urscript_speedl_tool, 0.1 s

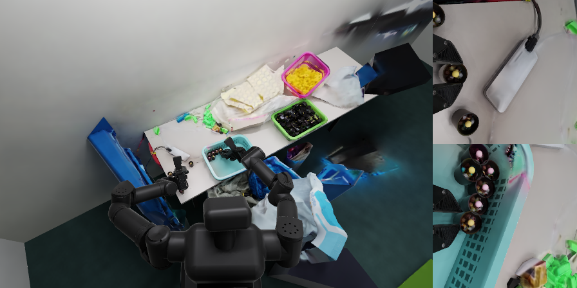R 47 1361 746, -50 74 45, 67 0 74, 17. L -232 1356 624, -14 75 65, 98 1 20, 27. Camera 1388, 0 86 51, 100 0 0

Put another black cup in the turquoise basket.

speedl(in_tool([-0.012, 0.003, -0.073, 0.00, 0.00, 0.00]), a=5) # right
rq_move(216) # right
speedl(in_tool([0.092, 0.011, -0.106, 0.00, 0.00, 0.00]), a=5) # left
rq_move(211) # left
